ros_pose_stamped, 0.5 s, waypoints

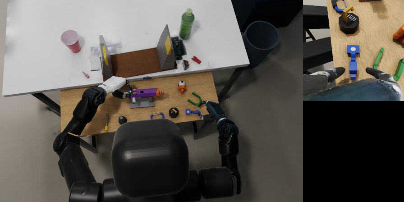R 349 -279 -9, 14 71 -69, 98 -18 2, 35, tips -20 94 157, -25 151 172, -25 101 110, -42 106 103, -57 111 98. L 452 56 88, -26 -59 -76, 90 -43 2, 15, tips 7 98 163, 3 129 177, 26 102 112, 42 102 104, 58 110 101. Camera 7 -12 1219, 32 -2 -95, -11 -99 -1
right_pose: {position: {x: 0.3489, y: -0.2786, z: -0.0090}, orientation: {x: -0.703, y: -0.593, z: -0.308, w: 0.244}}
right_gripper: {position: 0.0352}
right_thumb: {thumb_x: -0.0195, thumb_y: 0.0943, thumb_z: 0.1571}
right_index: {index_x: -0.0250, index_y: 0.1506, index_z: 0.1721}
right_middle: {middle_x: -0.0248, middle_y: 0.1007, middle_z: 0.1096}
right_ring: {ring_x: -0.0417, ring_y: 0.1056, ring_z: 0.1030}
right_little: {little_x: -0.0572, little_y: 0.1113, little_z: 0.0979}
left_pose: {position: {x: 0.4519, y: 0.0562, z: 0.0877}, orientation: {x: 0.795, y: 0.499, z: -0.286, w: 0.193}}
left_gripper: {position: 0.0146}
left_thumb: {thumb_x: 0.0065, thumb_y: 0.0976, thumb_z: 0.1631}
left_index: {index_x: 0.0034, index_y: 0.1290, index_z: 0.1766}
left_middle: {middle_x: 0.0259, middle_y: 0.1019, middle_z: 0.1121}
left_ring: {ring_x: 0.0421, ring_y: 0.1025, ring_z: 0.1036}
left_little: {little_x: 0.0578, little_y: 0.1096, little_z: 0.1010}

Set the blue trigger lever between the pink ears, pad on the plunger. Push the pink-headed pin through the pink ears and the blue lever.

right_pose: {position: {x: 0.3488, y: -0.2785, z: -0.0092}, orientation: {x: -0.703, y: -0.593, z: -0.308, w: 0.245}}
right_gripper: {position: 0.0410}
right_thumb: {thumb_x: -0.0195, thumb_y: 0.0947, thumb_z: 0.1569}
right_index: {index_x: -0.0250, index_y: 0.1505, index_z: 0.1720}
left_pose: {position: {x: 0.4704, y: 0.1330, z: 0.1154}, orientation: {x: 0.839, y: 0.485, z: -0.197, w: 0.151}}
left_gripper: {position: 0.0285}
left_thumb: {thumb_x: 0.0066, thumb_y: 0.0959, thumb_z: 0.1637}
left_index: {index_x: 0.0035, index_y: 0.1322, index_z: 0.1783}
